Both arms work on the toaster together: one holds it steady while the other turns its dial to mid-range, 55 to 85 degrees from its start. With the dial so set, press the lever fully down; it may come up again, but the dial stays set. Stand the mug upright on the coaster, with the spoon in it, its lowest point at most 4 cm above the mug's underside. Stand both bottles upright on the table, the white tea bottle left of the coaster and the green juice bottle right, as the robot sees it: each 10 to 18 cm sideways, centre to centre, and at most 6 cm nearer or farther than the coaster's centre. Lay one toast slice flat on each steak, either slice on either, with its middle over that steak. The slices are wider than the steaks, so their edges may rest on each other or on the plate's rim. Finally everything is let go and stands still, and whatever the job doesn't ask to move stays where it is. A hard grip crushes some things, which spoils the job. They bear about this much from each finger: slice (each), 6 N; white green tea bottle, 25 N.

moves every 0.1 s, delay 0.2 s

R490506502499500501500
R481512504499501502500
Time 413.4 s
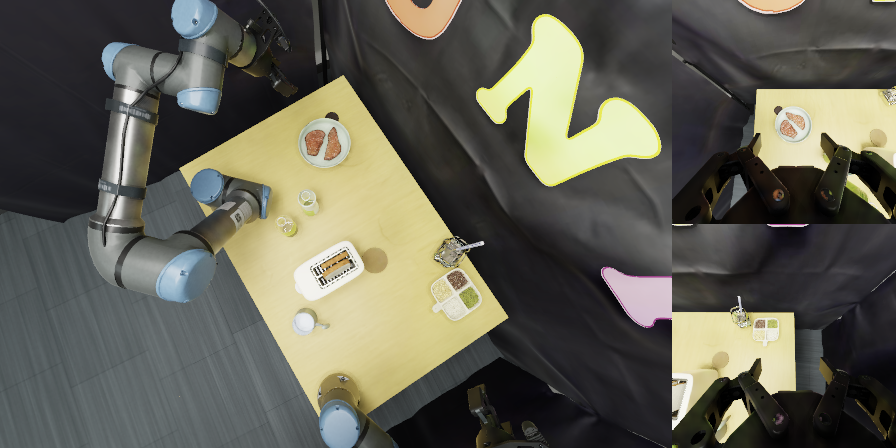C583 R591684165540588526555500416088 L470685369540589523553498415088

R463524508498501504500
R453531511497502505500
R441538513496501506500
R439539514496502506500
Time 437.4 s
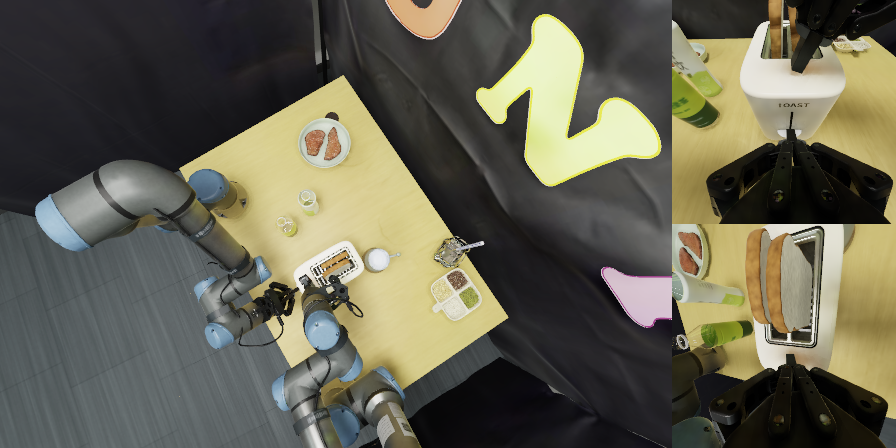C583 R480749229482594530547535419000 L468769223562569536550500414000

hold
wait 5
L500489500
L500477501
L500465501
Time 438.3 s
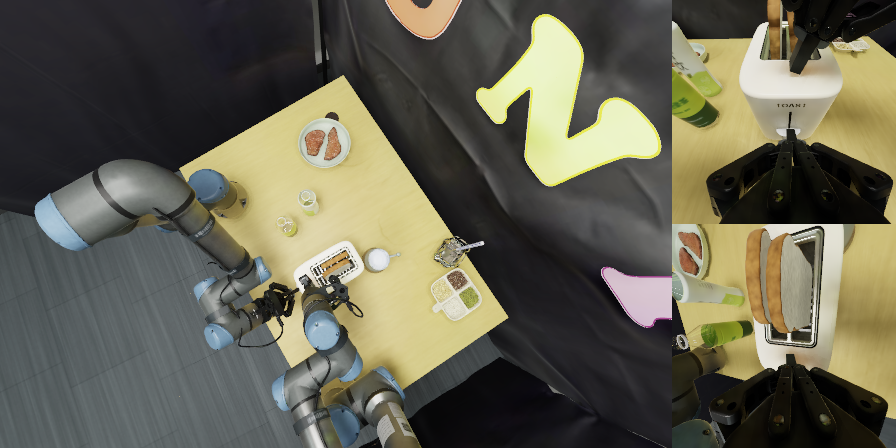C583 R480749229482594530547535419000 L468769222562569536550500414000

L500464501
L492471506
L484480512
L472487523
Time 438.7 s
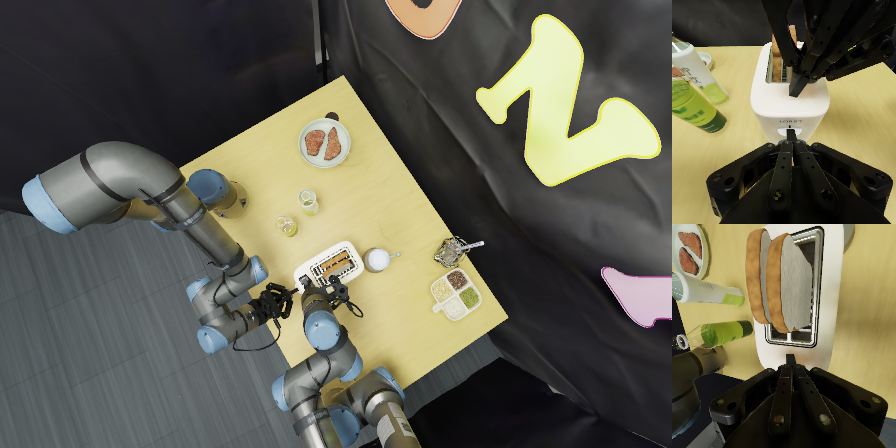C583 R480749229482594530547535419000 L468758223562569536550500414000

L467487530499500501500
L474480542497500504500
L486473548495500508500
L496465558494500511500
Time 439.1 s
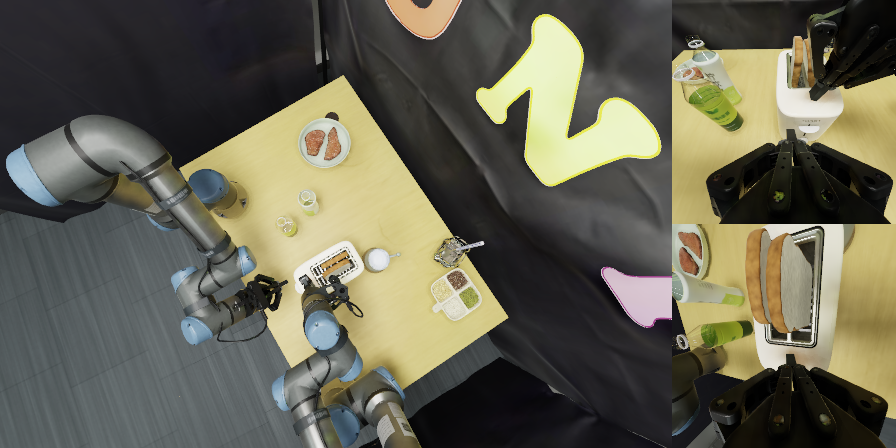C583 R480749229482594530547535419000 L458752231562570535550499414000

L497462561494500512500
L498460565493500512500
L498461565493500511500
R501490500 L498464566493500511500
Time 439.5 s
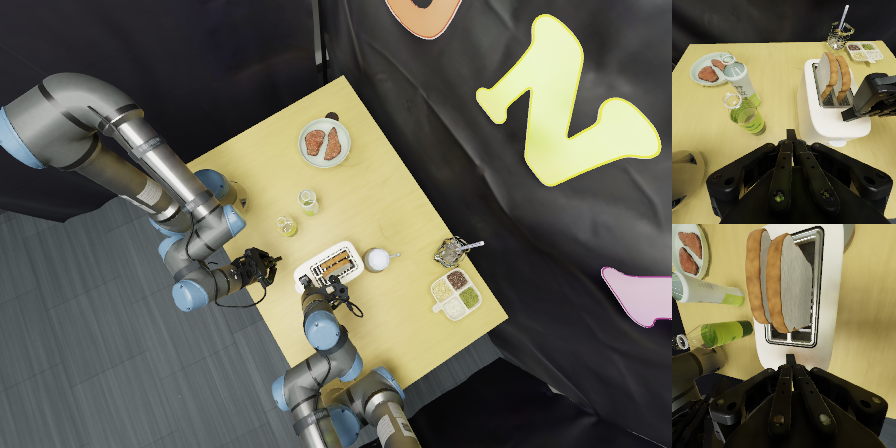C583 R480749229482594530547535419000 L456739251552580530550499414000

R501479500497500498500 L498466567493500512500
R495471512495500497540 L498470569493500512500
R489472522493500496540 L498472571492500512500
R481484539493499496540 L498479572493500512500
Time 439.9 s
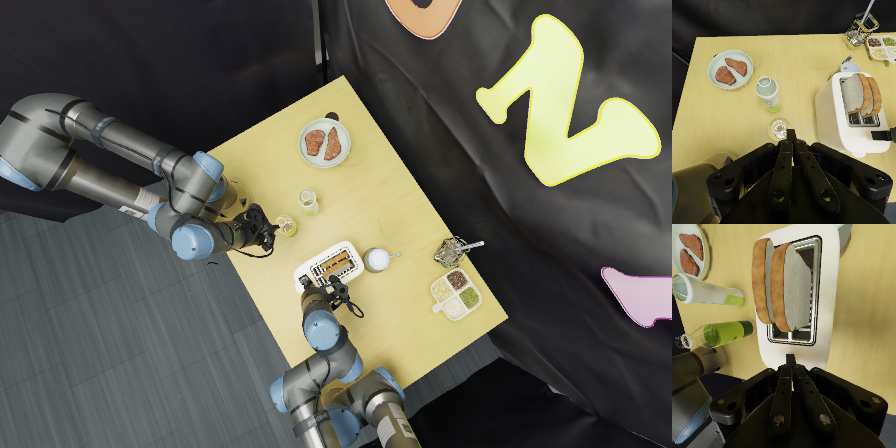C583 R480745229484595528547532418001 L456726275539589522550499414000

R478492547493499496540 L499482574493500512500
R473497558492499495534 L498490575493500512500
R471493561491500495522 L498493576493500512500
R469487564491500494509 L498498576492500512500
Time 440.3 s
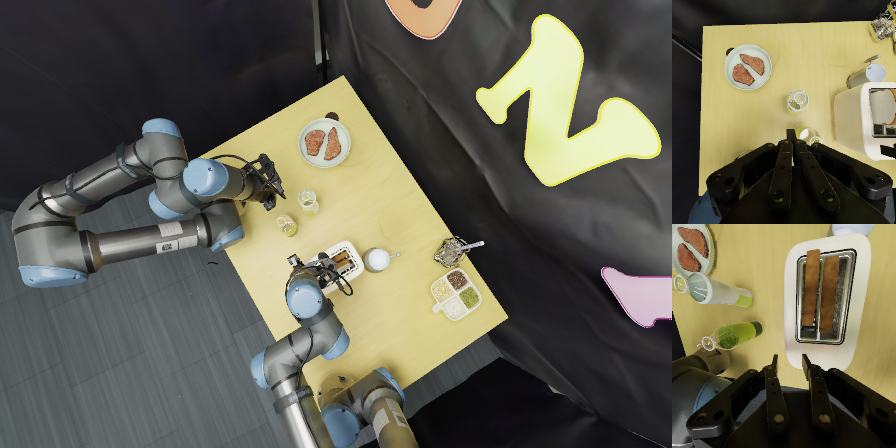C583 R474739242488597519549522416045 L456719301525596514550500414000

R470482563491500495500 L498501576493500512500
R473479558492499495500 L498504571493500511500
R476480553492499495500 L498504566494500511500
R483485537494500496500 L498503549495500508500
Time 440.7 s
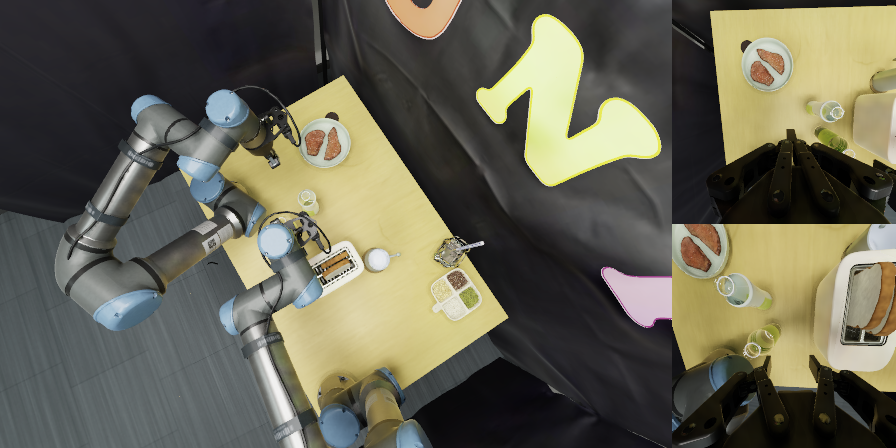C583 R464735262494599509550511414060 L455717325512599506550499414000

R487489527496500497500 L499502536497500506500
R495495512 L499501516
R497498506 L500500508
hold
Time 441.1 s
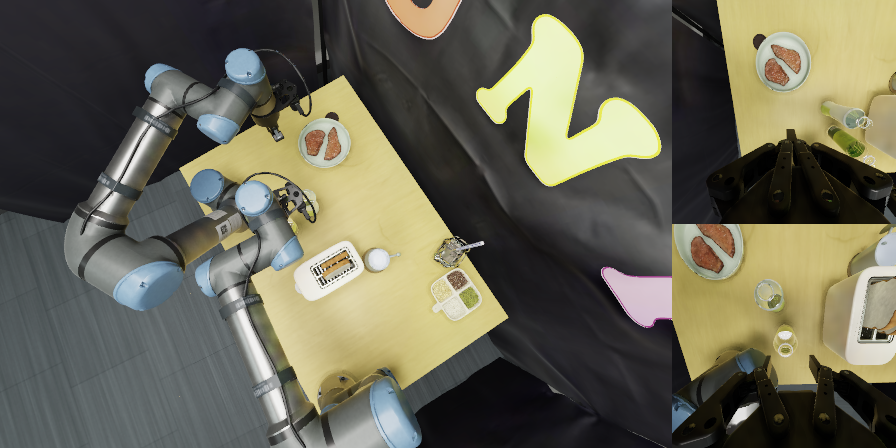C583 R457729278499600501551501414060 L455719345501600500550499414000

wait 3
R500508500
R500517500
R499524500
R499526501
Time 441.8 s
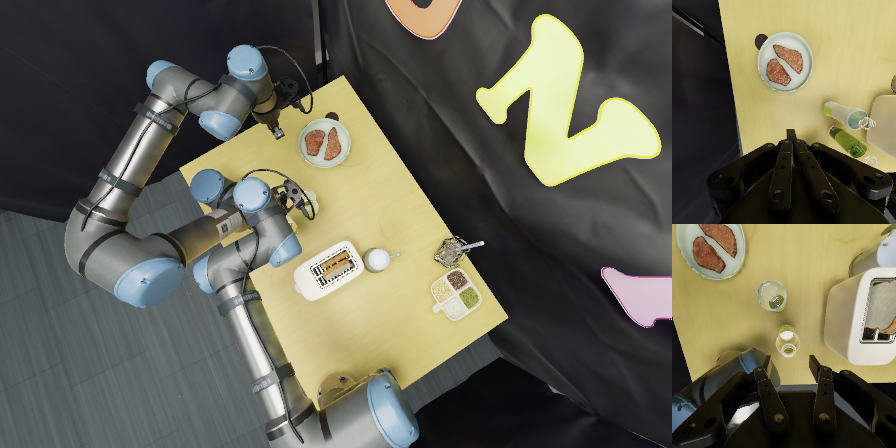C583 R457730279499600501551501414060 L455718346500600500550500414000

R499523501
R500520500
R500511500
R500505500
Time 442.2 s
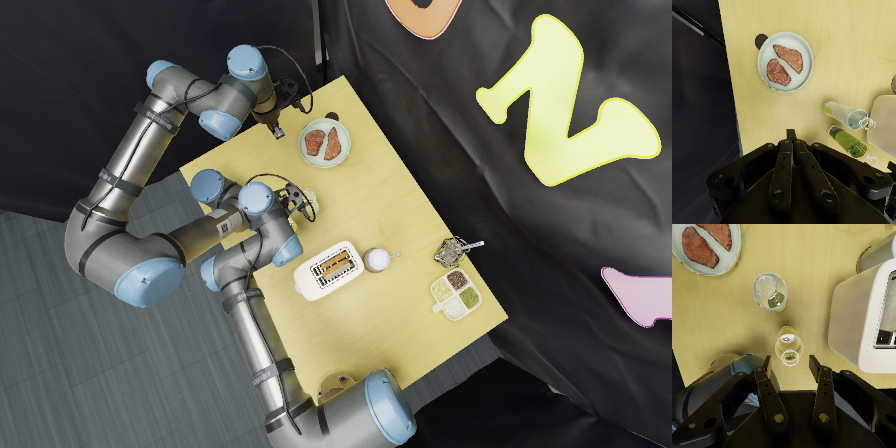C583 R457739279499600501551501414060 L455719346500600500550500414000

R500501500500500500460
R500500500500500500460
R500500500500500500460
R500500500500500500473
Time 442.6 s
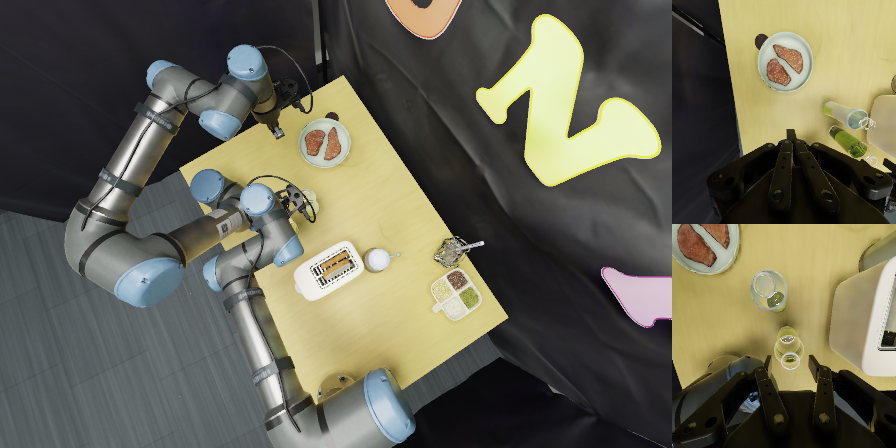C583 R457741279500600501551501414051 L455719346500600500550500414000

R500500500500500500488
R500500500500500500489
R500500500500500500489
R500488500
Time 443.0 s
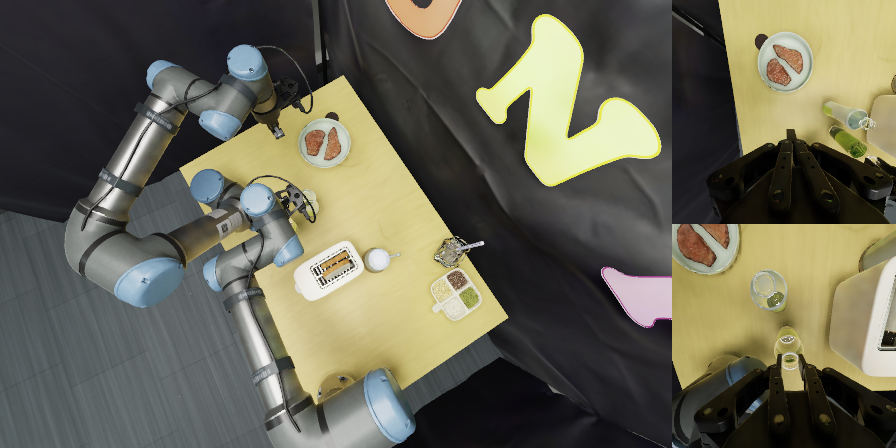C583 R457741279500600501551501414027 L455719346500600500550500414000

R501476500
R507454496500501500490
R513441492500502501490
R523431487500504501490
R529431484500505501490
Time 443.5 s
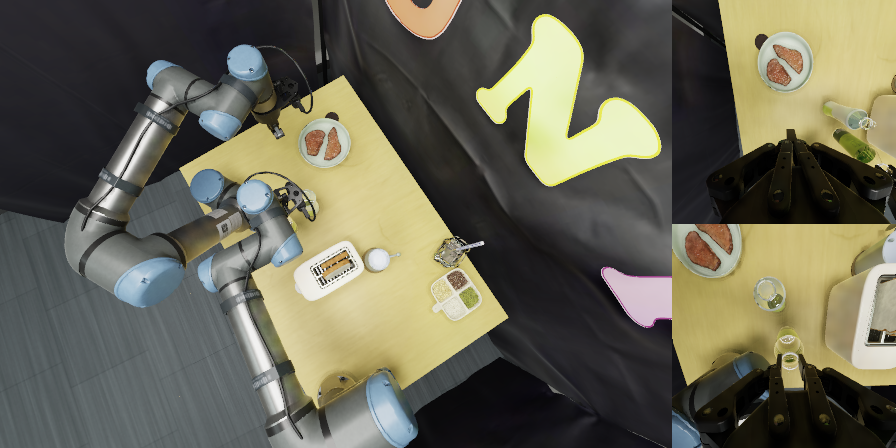C583 R458731278500600500551500414027 L455719346500600500550500414000

R533431481500505500490
R533431480501505500490
R536433479501505500490
R539436477501505500490
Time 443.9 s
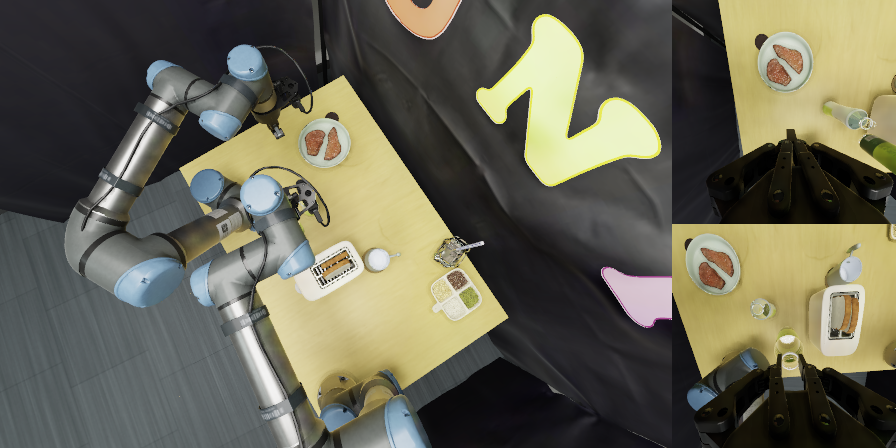C583 R468707272499600500546500411027 L455719346500600500550500414000

R546444473500505500490
R551451470500506500490
R559464466500506500490
R562473464500506500490
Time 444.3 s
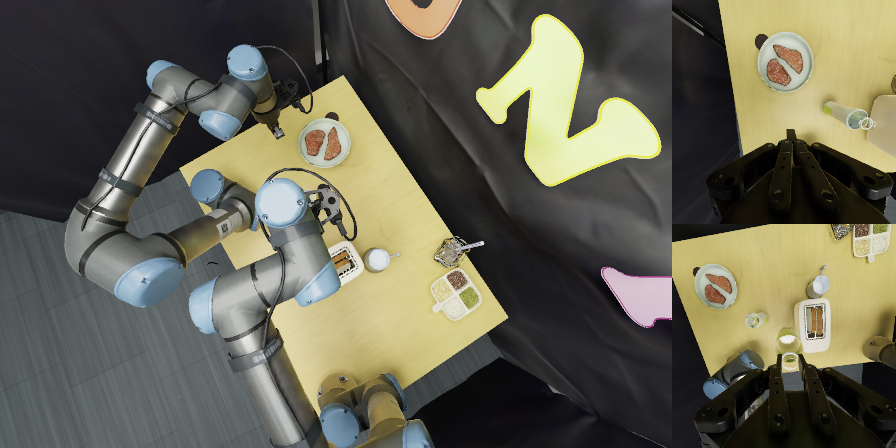C583 R480687265499600500541501409027 L455719346500600500550500414000

R566489461500505500490
R567498461500506500490
R567509461500505500490
R566512462500505501490
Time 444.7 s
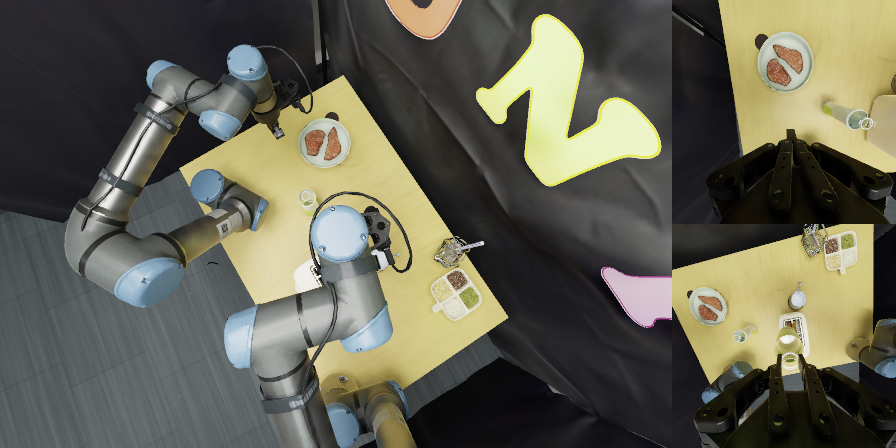C583 R505677250500600500533500406027 L455719346500600500550500414000

R564520462500505501490
R563525463500505500490
R557537466500505500490
R553545469500505500490
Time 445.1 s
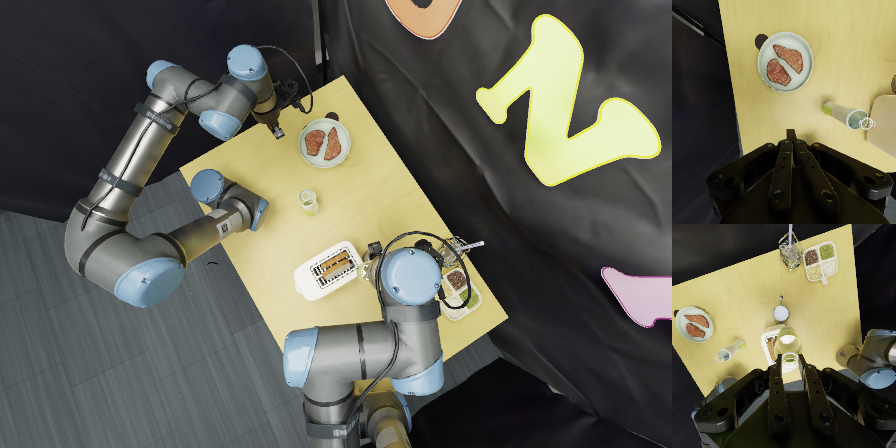C583 R529682236499600500527500404027 L455718346500600500550500414000

R543557475501506500490
R537563478501506500490
R529569483500505500490
R526571484500505500490
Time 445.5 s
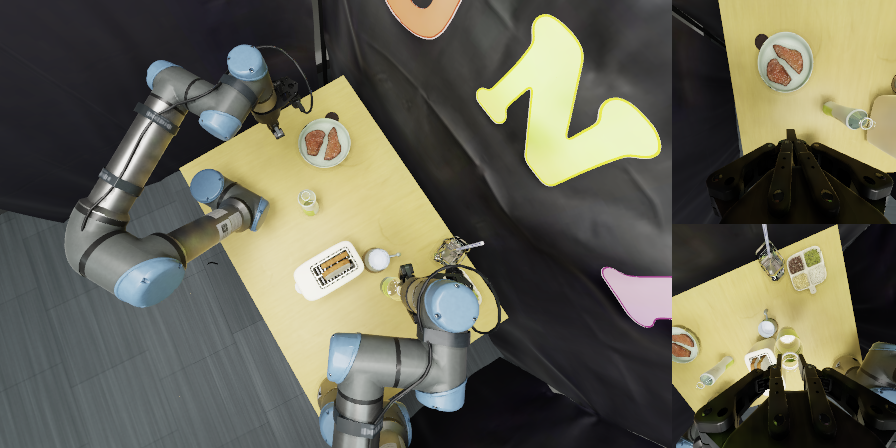C583 R547699226499600501521501402027 L455718346500600500550500414000

R520568488500504500490
R519564488500504500490
R511547493
R506535496500502500490
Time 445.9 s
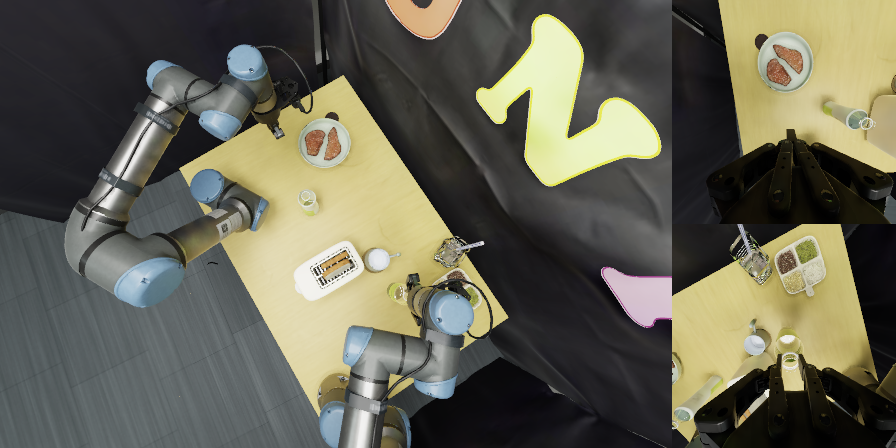C583 R555724220499600501515501401027 L455718346500600500550500414000

R500516500
R500507499
hold
hold
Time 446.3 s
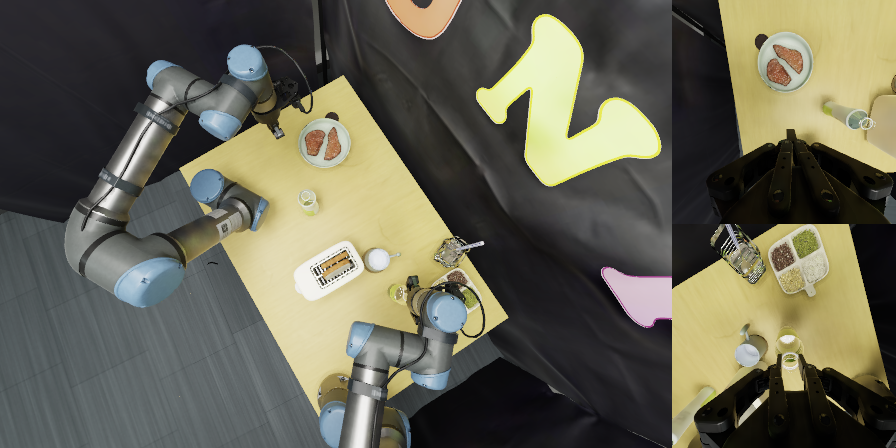C583 R558735219499600501513501401027 L455718346500600500550500414000

R500508500
R500516500
R500519500
R500515500
R500508500
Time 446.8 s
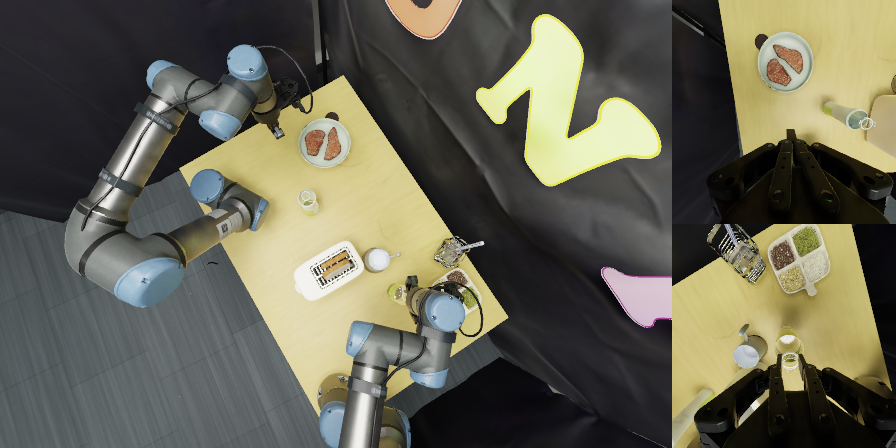C583 R558738219499600501513501401027 L455718346500600500550500414000

R500503500
R500501499499501500534
R500502499499501500534
R500502499499500500534
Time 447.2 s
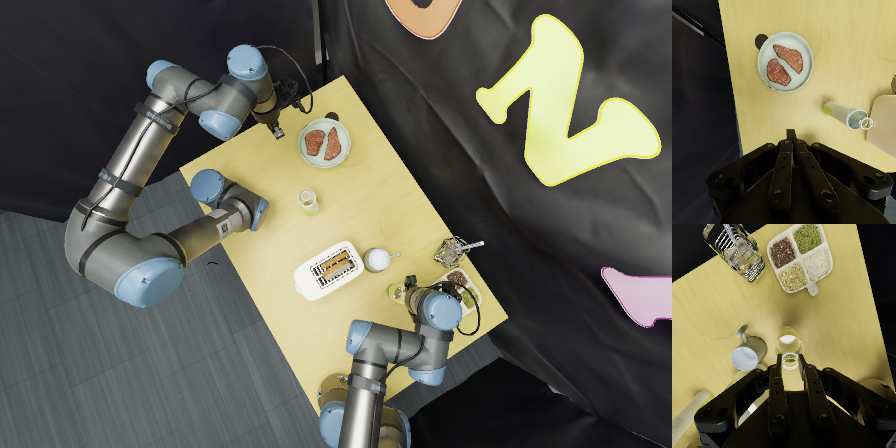C583 R558741219499600501512501401027 L455718346500600500550500414000

R499500501500500500522
R499500500500500500510
hold
hold
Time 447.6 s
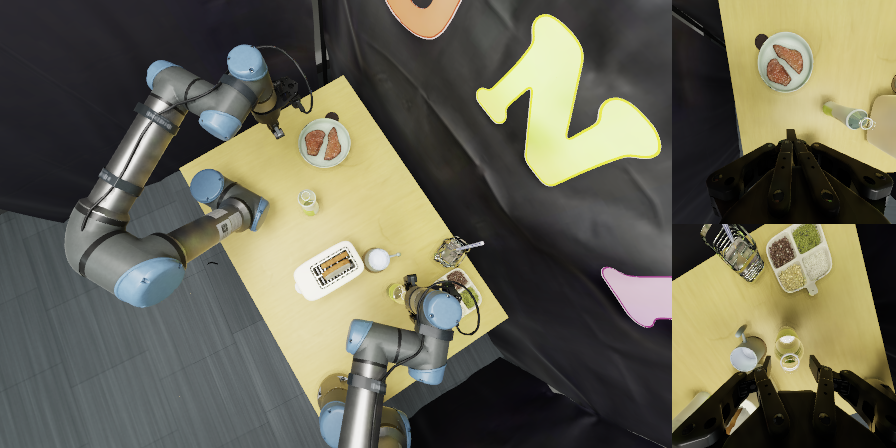C583 R558741219499600501512501401061 L455718346500600500550500414000

hold
R500490500 L506503489500500500540
R500479500 L511506478500500500540
R507473504500499500485 L522511457500500500540
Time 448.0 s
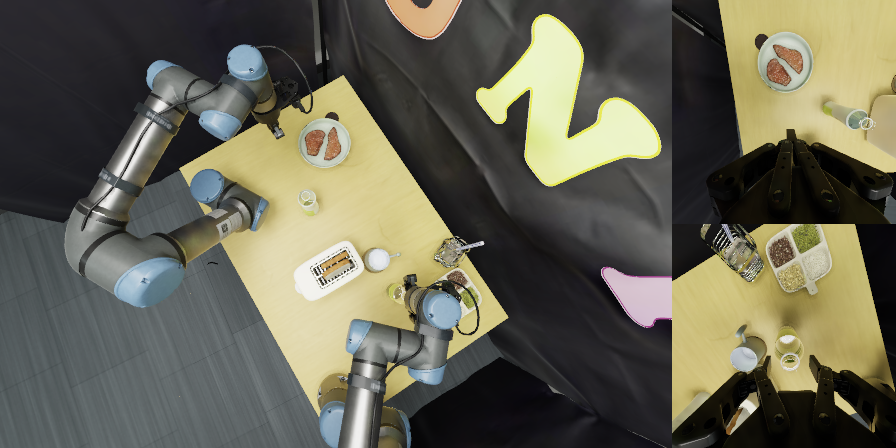C583 R557741219499600500512500401061 L455719345500600500550500414001

R513475508500499500485 L527513444500500500540
R526489517500498500486 L534515433500500500533
R533501523 L534516431500499500520
R546512531500497500500 L533516434500499500508
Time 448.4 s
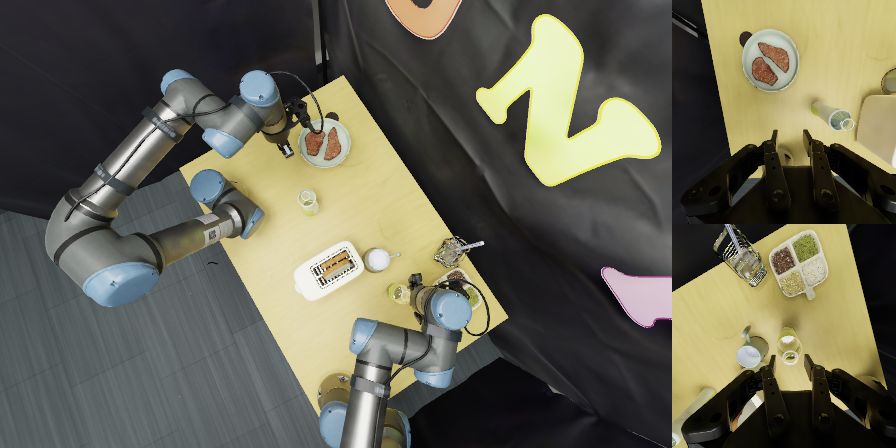C583 R560733220499600500513500401046 L461721333500600500551500414040

R553514536500496500500 L531515437
R559515539500495500500 L523512454
R559516540500496500500 L516508466
R559515540500496500500 L507503485
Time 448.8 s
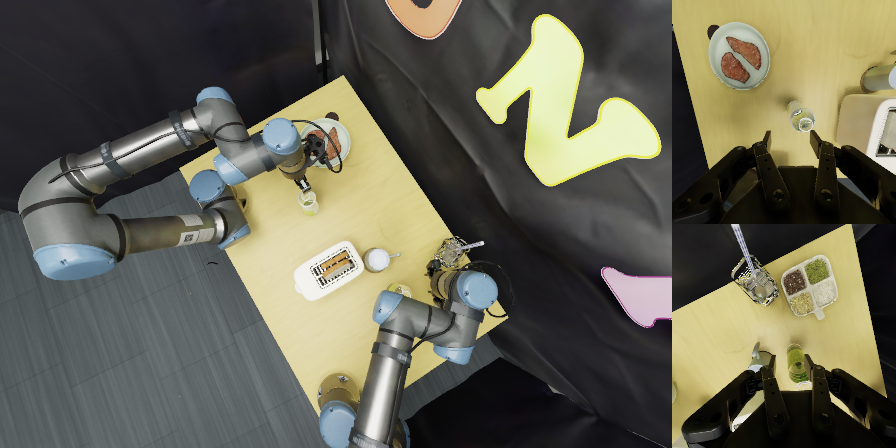C583 R574735229500600500516500401046 L473727309500600500551500414061

R559516540500496500500 L503501493
R559515540501496500500
R560517539500496500500
R555515536500497501500
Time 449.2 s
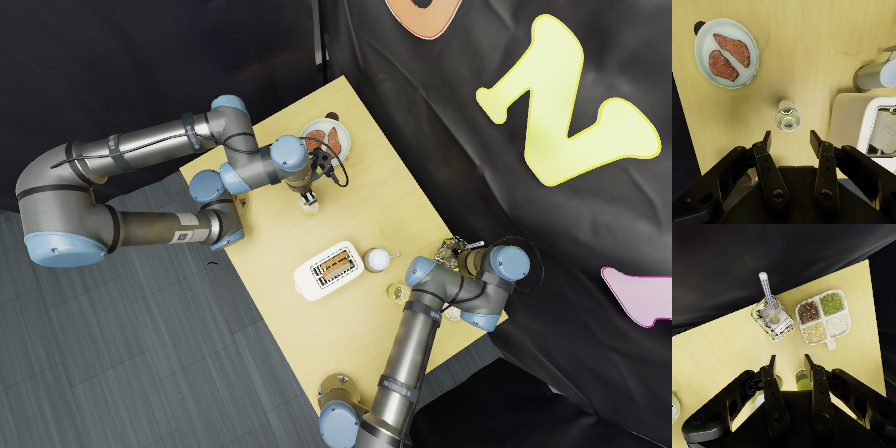C583 R598742245500600500522500402046 L477729301500600500551500414061

R550514533500497500500
R535510524
R526507517500498500500
R512504507
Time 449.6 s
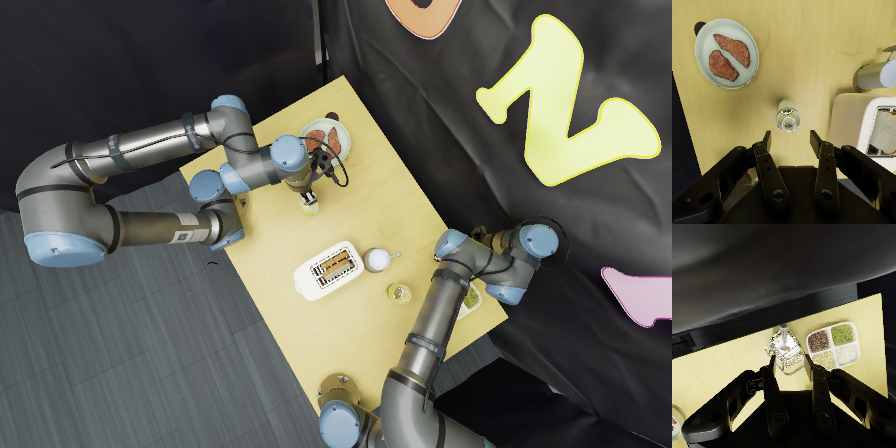C583 R618747258499600501526501403046 L477729301500600500551500414061

R506502503
hold
hold
hold
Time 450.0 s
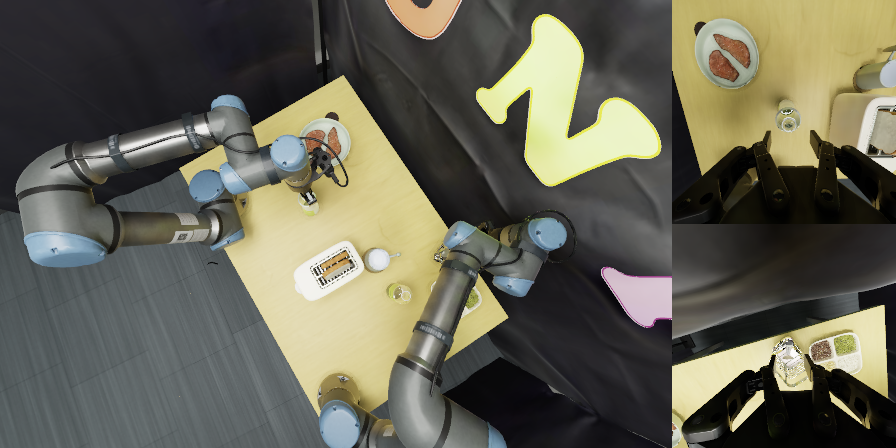C583 R623748260499600501527501404046 L477729301500600500551500414061

R502509501
R505517502
R505526501
R504527501
R501525500
R501521500
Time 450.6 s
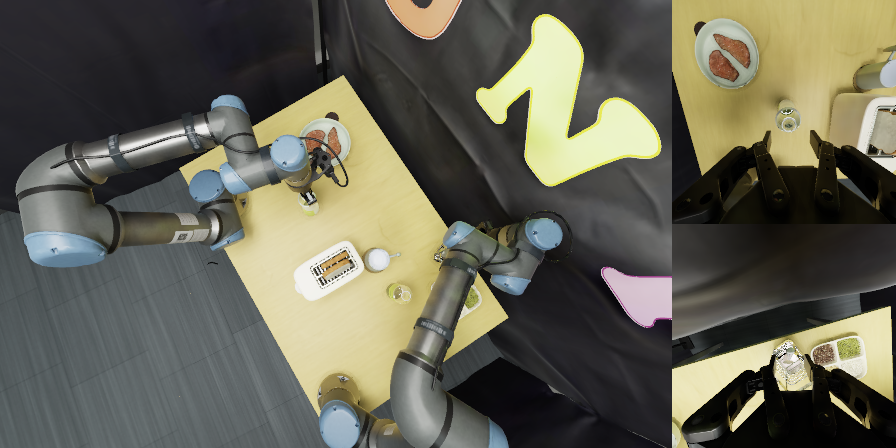C583 R624754261499600501527501404046 L477729301500600500551500414061

R500512499
R500506500
R500501500500501500460
R500501500500501500460
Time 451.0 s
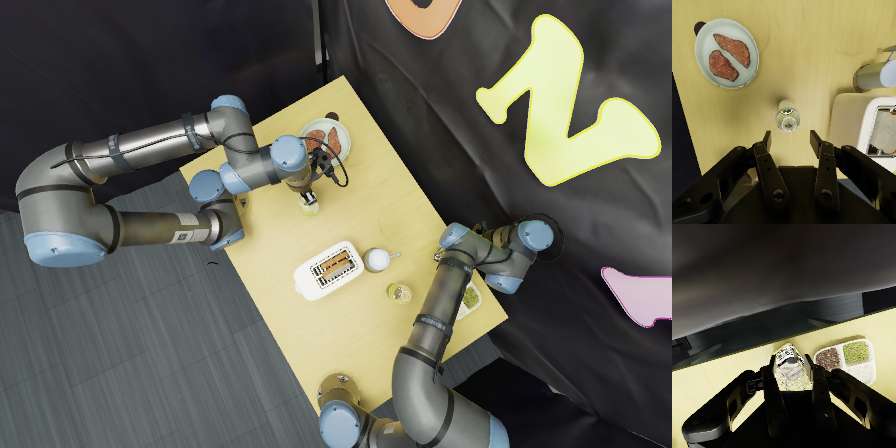C583 R624760261499600501527501404046 L477729301500600500551500414061

R500500500500501500460
R500500500500500500472
R500500500500500500487
R500500500500500500487
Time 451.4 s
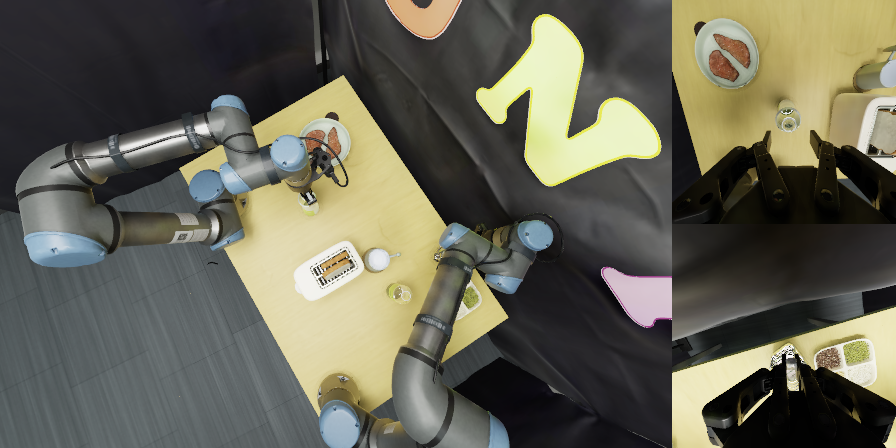C583 R624760261499600501526501404014 L477729301500600500551500414061

R501489500500500500487
R502478500
R504463501500500499490
R504455501501500497490
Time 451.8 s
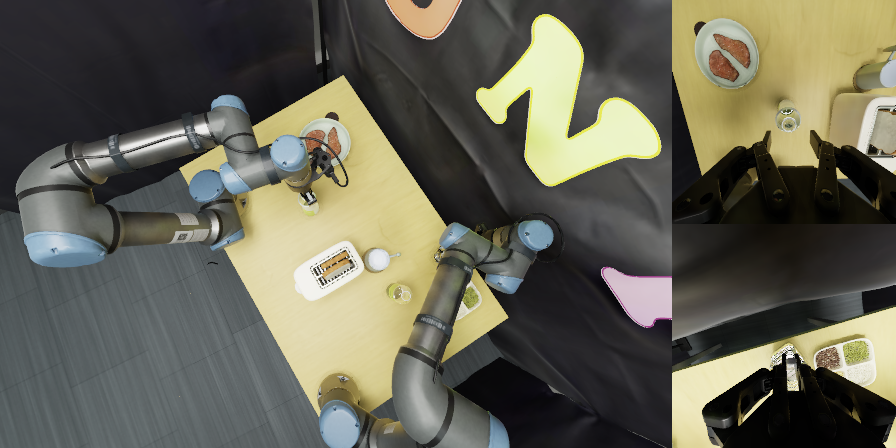C583 R624760261499600500526501404014 L477729301500600500551500414061

R504444501502500495490
R503436501502500493490
R500439501502500493490
R497447501502500494490
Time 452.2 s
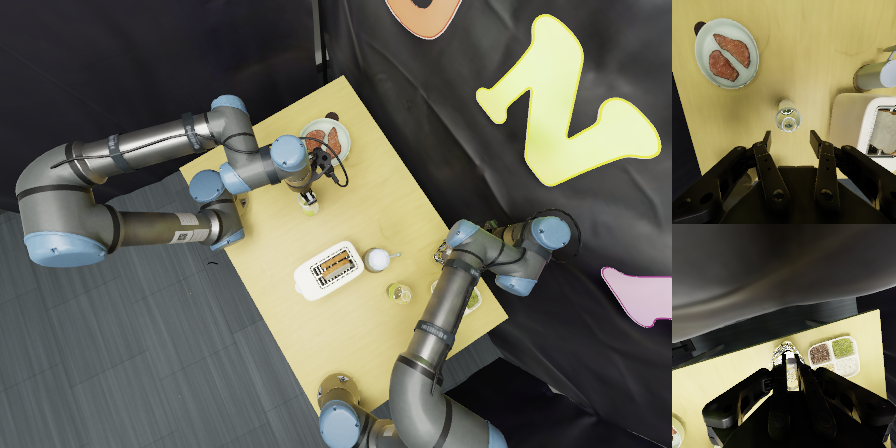C583 R625743261502600501527500404014 L477729301500600500551500414061

R482467500502497496490
R470479499502493497490
R450494497501489498490
R440499497501487499490
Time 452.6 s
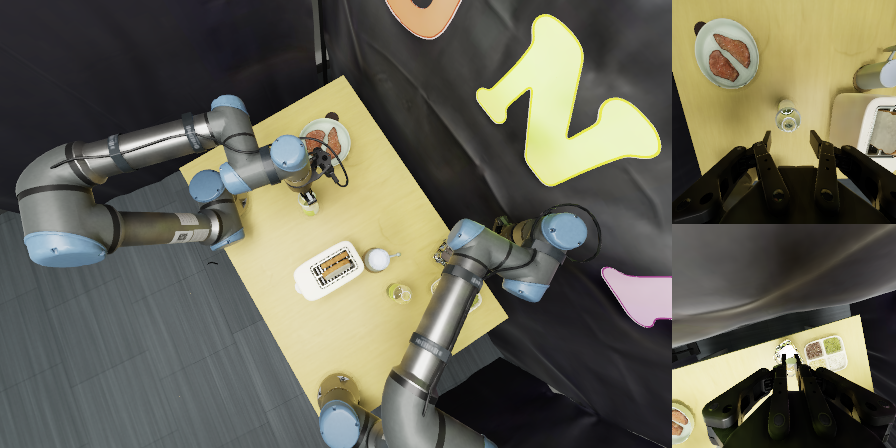C583 R622727261509600503528500404014 L477729301500600500551500414061

R430503497501486499490
R427503497502486498490
R425503496502485498490
R425503496502485498490
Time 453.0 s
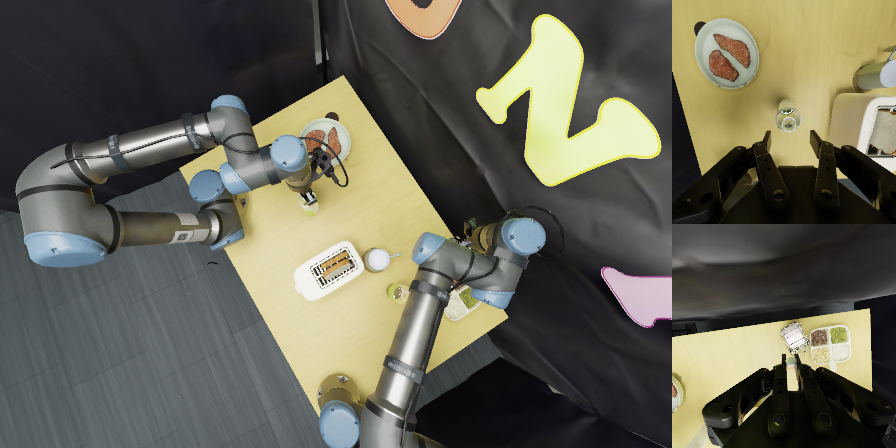C583 R601727260510599506543501410014 L477729301500600500551500414061

R426503496501485498490
R426503496501485498490
R431503496501486498490
R437503497501487499490
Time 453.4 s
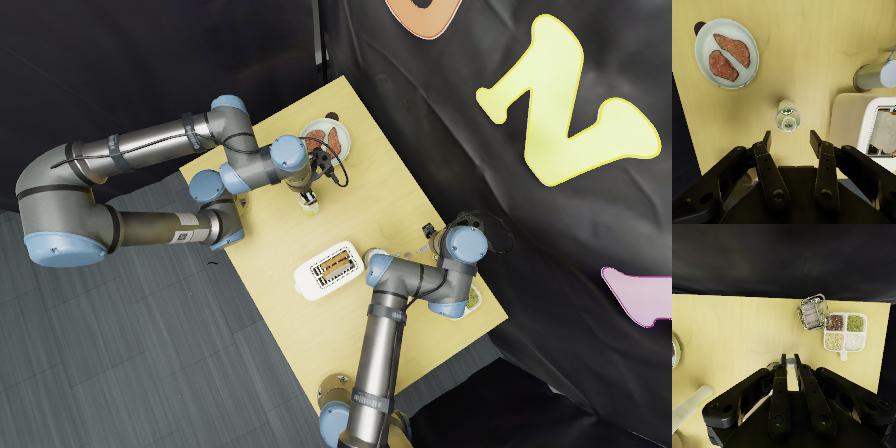C583 R577729260511599509557501418014 L477729301500600500551500414061

R453502498501491499490
R467501499501494499490
R485500499
R494499499
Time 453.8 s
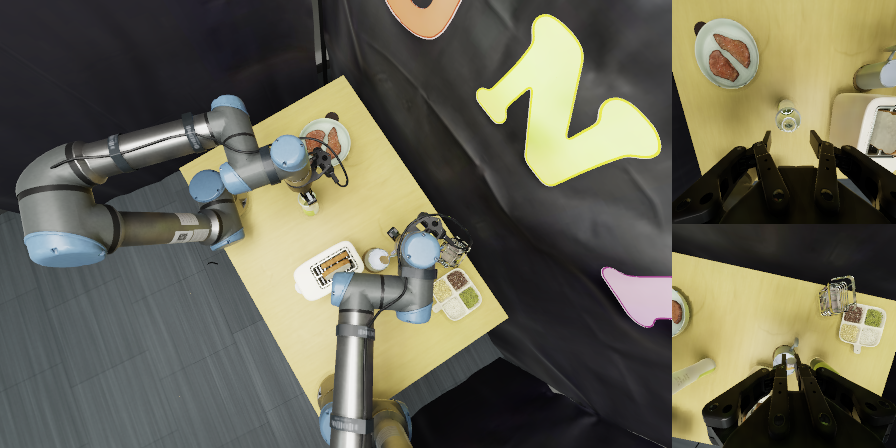C583 R553731259511599511571501429014 L477729301500600500551500414061

hold
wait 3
R499511499
R498523499
R497541499
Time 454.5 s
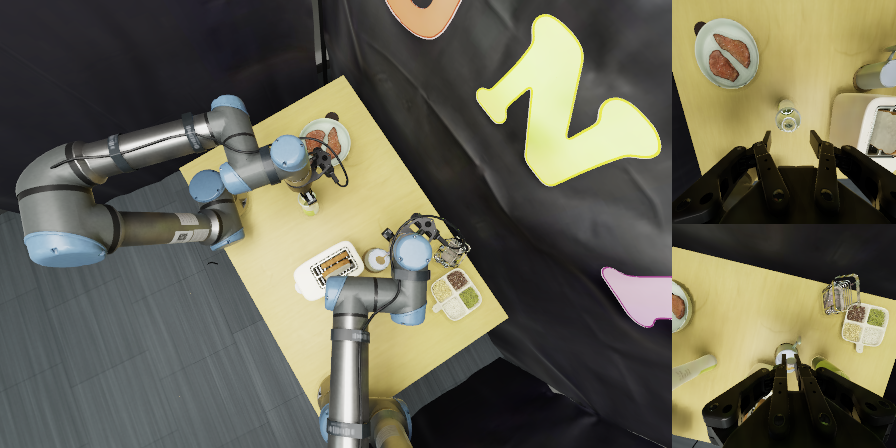C583 R550731258511599512572501430014 L477729301500600500551500414061

R497550499
R498548499
R499540499
R499527500
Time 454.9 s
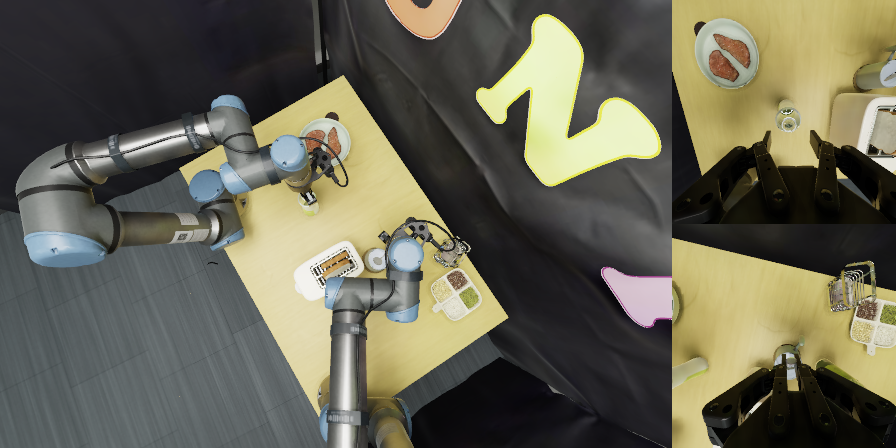C583 R549745258511599512572501430014 L477729301500600500551500414061

R499521500
R499510501
R500505500
R500501500500500500532
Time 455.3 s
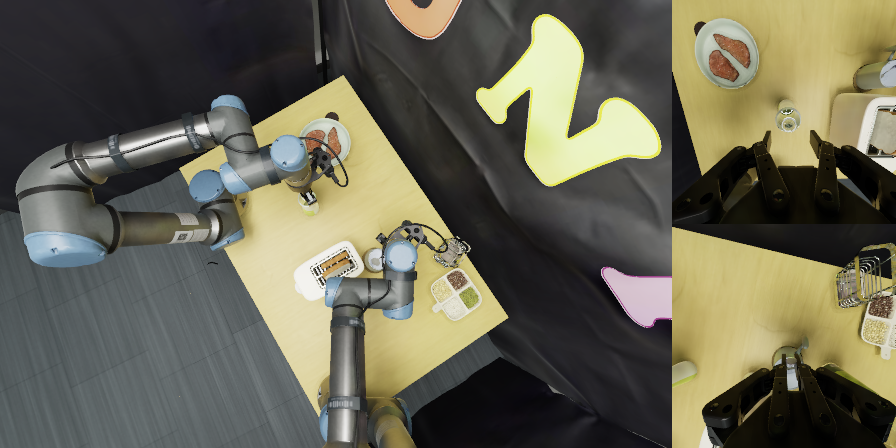C583 R549754258511599512572501430014 L477729301500600500551500414061

R500501500500500500532
R500500501500500500532
R500500500500500500521
R500500500500500500509
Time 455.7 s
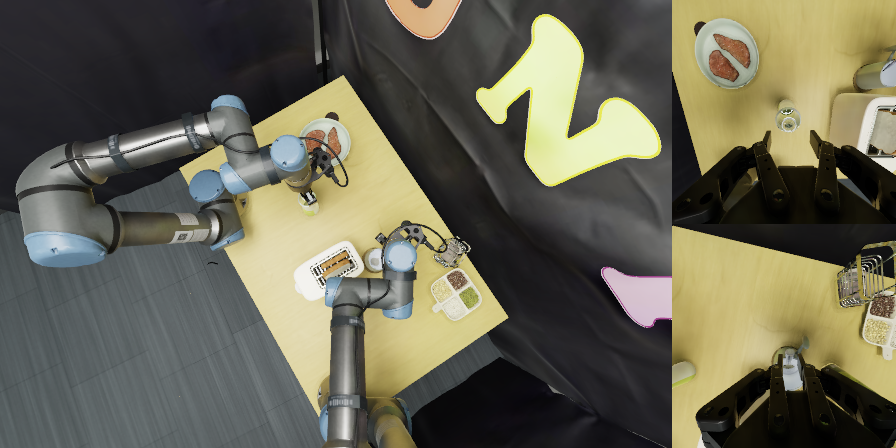C583 R549755258511599512572501430024 L477729301500600500551500414061

hold
hold
R500489500 L501508500
R500479500 L501517500
R500467493 L501524500
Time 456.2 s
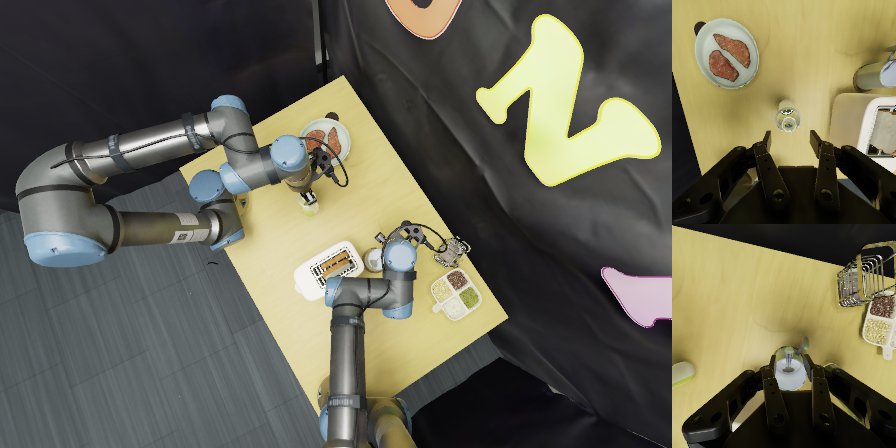C583 R549755258511599512572501430045 L477729301500600500551500414061

R501465486499500501500 L500525500
R502466468499500502500 L500523500
R504469457498499503500 L500520500
R504470442498499503500 L501511500
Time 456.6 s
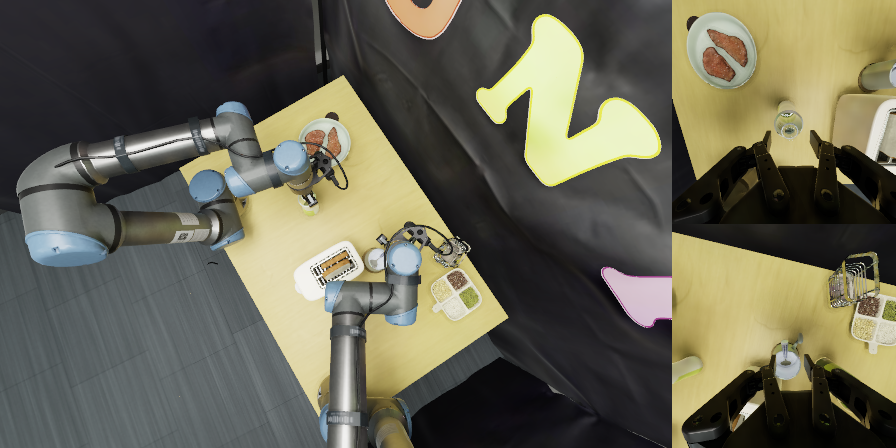C583 R549744254511599511571500430045 L477737301500600500551500414061

R505468438497500503500 L501505500
R505469433497500503500 L500501500500500500467
R505471433497500503500 L500500500500500500467
R505476431497500503500 L500500499500500500467
